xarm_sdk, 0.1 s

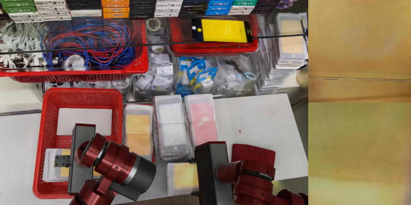R 366 1 64, 0 12 -99, -100 7 0, 74. L 436 316 73, 2 25 -97, 99 -10 0, 73. Camera 367 208 781, 29 -15 -94, -12 -99 12
right.set_servo_cartesian([366.2, 0.9, 64.4, 179.8, 7.2, -93.8])
right.set_gripper_position(806)
left.set_servo_cartesian([435.6, 316.1, 73.1, -179.8, -14.3, 84.0])
left.set_gripper_position(793)

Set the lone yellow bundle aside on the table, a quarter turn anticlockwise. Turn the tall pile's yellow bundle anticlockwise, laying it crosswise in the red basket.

right.set_servo_cartesian([364.2, 2.5, 58.0, 179.7, 6.6, -93.0])
right.set_gripper_position(366)
left.set_servo_cartesian([434.5, 316.6, 65.6, -179.7, -14.4, 84.0])
left.set_gripper_position(345)
